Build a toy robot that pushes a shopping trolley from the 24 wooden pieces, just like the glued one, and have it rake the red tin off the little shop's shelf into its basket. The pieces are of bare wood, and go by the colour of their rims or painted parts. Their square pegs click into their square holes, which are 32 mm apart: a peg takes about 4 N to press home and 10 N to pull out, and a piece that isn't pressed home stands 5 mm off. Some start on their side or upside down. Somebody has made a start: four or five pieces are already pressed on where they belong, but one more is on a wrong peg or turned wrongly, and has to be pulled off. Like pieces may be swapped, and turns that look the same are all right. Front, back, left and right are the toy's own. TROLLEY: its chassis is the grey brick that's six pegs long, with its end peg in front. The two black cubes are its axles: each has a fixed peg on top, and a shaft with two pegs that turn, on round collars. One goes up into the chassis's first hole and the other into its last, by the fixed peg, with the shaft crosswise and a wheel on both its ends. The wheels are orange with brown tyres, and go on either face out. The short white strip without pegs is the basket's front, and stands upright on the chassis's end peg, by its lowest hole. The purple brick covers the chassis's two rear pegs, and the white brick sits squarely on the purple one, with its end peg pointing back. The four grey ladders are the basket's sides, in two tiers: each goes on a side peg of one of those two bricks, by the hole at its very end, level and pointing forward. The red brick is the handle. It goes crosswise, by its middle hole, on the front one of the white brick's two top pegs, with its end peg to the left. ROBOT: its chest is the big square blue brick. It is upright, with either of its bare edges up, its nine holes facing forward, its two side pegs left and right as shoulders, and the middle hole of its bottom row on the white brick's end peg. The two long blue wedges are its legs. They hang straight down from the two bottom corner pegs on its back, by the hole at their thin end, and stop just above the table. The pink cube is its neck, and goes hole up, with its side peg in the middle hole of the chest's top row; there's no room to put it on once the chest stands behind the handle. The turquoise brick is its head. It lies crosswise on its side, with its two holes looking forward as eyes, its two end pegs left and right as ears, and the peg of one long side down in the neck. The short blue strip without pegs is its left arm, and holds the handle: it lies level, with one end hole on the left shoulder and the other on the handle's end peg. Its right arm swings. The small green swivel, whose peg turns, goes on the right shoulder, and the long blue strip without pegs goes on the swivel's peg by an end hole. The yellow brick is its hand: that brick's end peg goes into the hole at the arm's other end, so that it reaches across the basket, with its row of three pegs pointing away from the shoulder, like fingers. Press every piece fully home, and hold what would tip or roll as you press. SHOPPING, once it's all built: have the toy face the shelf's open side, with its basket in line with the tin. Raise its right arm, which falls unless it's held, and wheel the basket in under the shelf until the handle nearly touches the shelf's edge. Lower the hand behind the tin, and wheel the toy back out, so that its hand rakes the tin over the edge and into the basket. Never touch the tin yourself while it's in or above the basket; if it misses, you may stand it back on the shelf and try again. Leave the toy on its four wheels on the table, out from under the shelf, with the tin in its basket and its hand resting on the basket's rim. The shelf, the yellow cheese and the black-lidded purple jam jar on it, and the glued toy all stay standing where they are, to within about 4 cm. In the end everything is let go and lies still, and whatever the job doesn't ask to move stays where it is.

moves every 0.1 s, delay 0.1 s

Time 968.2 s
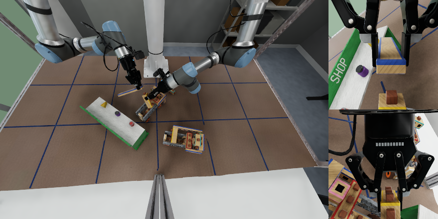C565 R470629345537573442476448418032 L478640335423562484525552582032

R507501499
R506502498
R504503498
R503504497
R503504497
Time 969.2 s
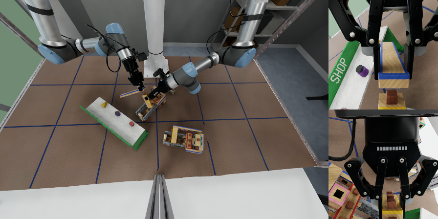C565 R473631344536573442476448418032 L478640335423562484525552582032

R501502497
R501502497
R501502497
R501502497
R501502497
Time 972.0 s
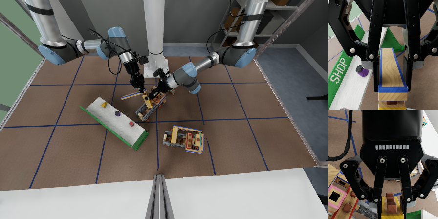C565 R474634342536573442475447419032 L478640334423562484525552582032

R501501499
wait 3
R500501499
R501502499
R501502498
R501503498
R501503498
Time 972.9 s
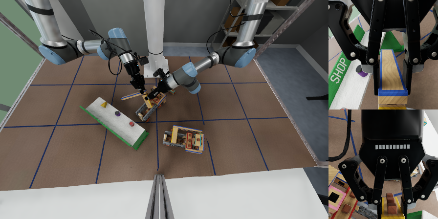C565 R475634341536573442476447419032 L478640334423562484525552582032

R501503498
R501503498
R501503498
R501503498
R501503498
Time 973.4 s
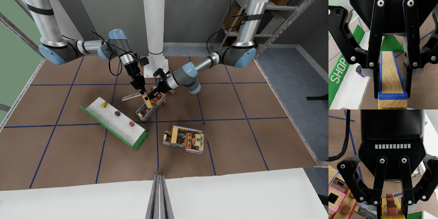C565 R475635340536573442475447419032 L478640334423562484525552582032

R501503497
R502503497
R501502498
R501502498
L499498501
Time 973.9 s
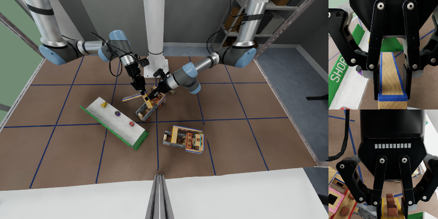C565 R476636340536573442476448418032 L478641334423562484525552582032

L498498501
L498498501
L498498501
L498498501
L498498502
R499501500500500500514 L498498502
R499500500500500500510 L498498502
R499500500500500500510 L498498502
R499500500500500500510 L498498502
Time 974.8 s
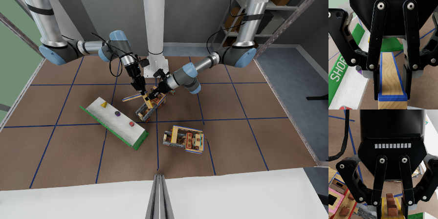C565 R476636340536573442476448418032 L478641334423562484525552582032

R499500500500500500510 L498498502
L498498501
L498499501
L498499501
hold
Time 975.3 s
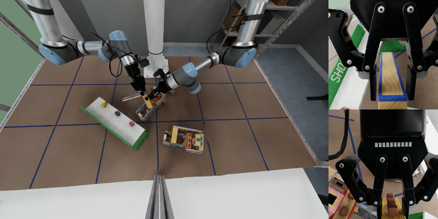C565 R475636339536573442476448418041 L478640334423562484525552582032

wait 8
R498496503
R496492507
R494488510
R492486512
R491485514499499502500
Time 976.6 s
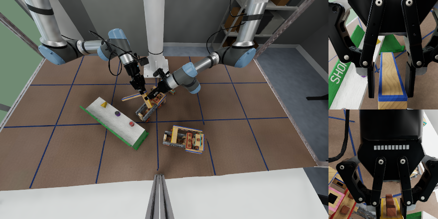C565 R474633341537573442475447419041 L478640334423562484525552582032

R491484515499498502500
R491484515498498503500
R492485514498498503500
R491485514495496505500
R491485514492493508500
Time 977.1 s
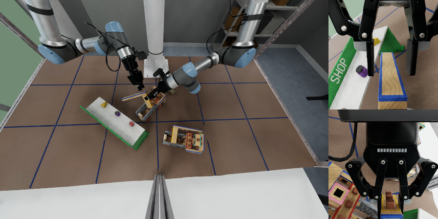C565 R472628345536573441478445419041 L478640334423562484525552582032

R491485515490491510500
R491485515487489512489
R491485516485488514489
R492488514487489513489
R492487514486488514490
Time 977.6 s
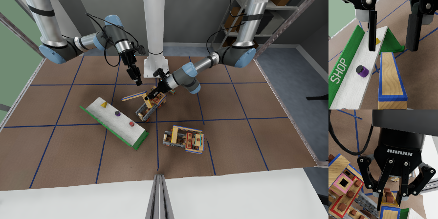C565 R469623350534569436495433426034 L478640334423562484525552582032

R492487515485487515494
R494490512488489512500
R494490512486488514500
R493490513485487515500
R493489514483485517500
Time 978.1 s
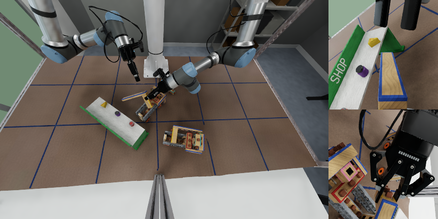C565 R467620353533564430514424437031 L478640334423562484525552582032

R493488516481484518500
R493488516480483519500
R493488516480483519500
R493488516480483519500
R493489516480483519500
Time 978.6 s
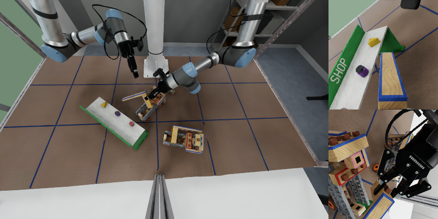C565 R465616357534556424537418456031 L478640334423562484525552582032

R494490515482485517500 L500495504502498497490
R495492513484487515500 L499491507504496494490
R496493512486489514500 L498486511506494492490
R496494510488490511500 L497484513507493491490
R496494510488490511500 L497484515509491490490
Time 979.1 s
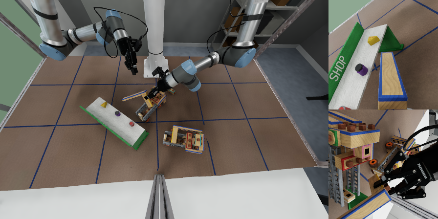C565 R463613361537548420556420478031 L478638336428567483524547585032

R496494510488490512500 L497483515510490488490
R496493511488489512500 L496482516510489488490
R496493512487489513500 L495481516511489486490
R496492513486488514500 L496480517512488485490
R496493512487489513500 L496483515511489486490
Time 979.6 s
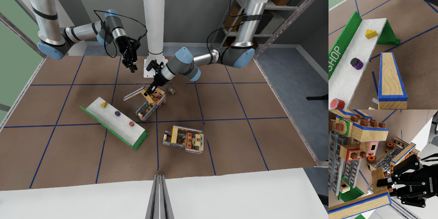C565 R462611364540543419567426493031 L477634340438577484520536591032

R495492512486488514500 L497482515512488485490
R495492513485487515500 L496482516513487484490
R495493511487489513500 L497484514511489487490
R495493513486488514500 L497484514512488486490
R495493514485487515500 L497483515513487485490
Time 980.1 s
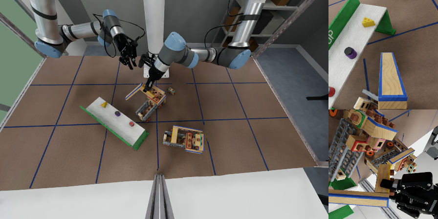C565 R461608368544537418576437512031 L476629344453587487513521597032

R496495512487489512500 L497486513511489487490
R495493514486488513500 L497484515513488485490
R494492516484487515500 L496483516514487484490
R493490519483486517500 L496481518515486482490
R492489521481484518500 L496481518517484480490
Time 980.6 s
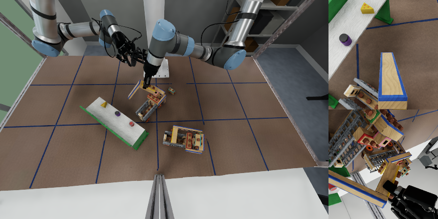C565 R459606372550531419582451531031 L476625347469595494502507600032

R490486524481484519500 L497480519517483479490
R489483526480483519500 L497479520518483479490
R491486521485488514500 L497479520518483479490
R494490514490492510500 L497479520518483479490
R496495508494495505500 L497482516514487484490
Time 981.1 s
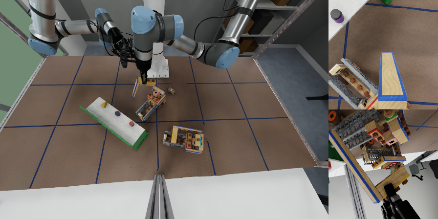C565 R457601378557526422582474551031 L475620353491599508484491598032

R498498504497498503500 L497482515513487484490
R499499502 L497481515513487484490
L497484513511489487490
L497483514511489487490
L497483514511489487490
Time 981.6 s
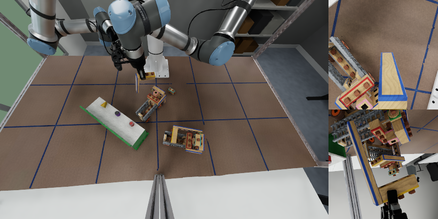C565 R456601379558526422582478553031 L475615357506598520469482594032

L497483514511489487490
L497486511509491490490
L497487510508492491490
L497487510507493492490
L497487509507493492490
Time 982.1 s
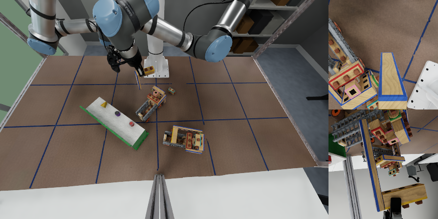C565 R456601379558526422582478553031 L474611360515594531458478588032

L497487509507493492490
L497488509506494493490
L497490508505495494490
L497491507504496495490
L497491507504496496490
